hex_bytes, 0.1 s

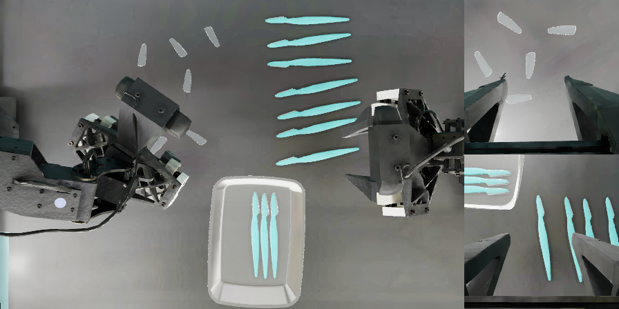R 147 676 9, -61 79 -3, -4 0 100, 46. L -133 725 24, 17 95 28, 83 1 -56, 46. Camera 870, -2 100 1, 100 2 0

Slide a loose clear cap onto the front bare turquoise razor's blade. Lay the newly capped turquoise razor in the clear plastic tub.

7C680286D8107B27EB5F580980A83483B7A37374F7
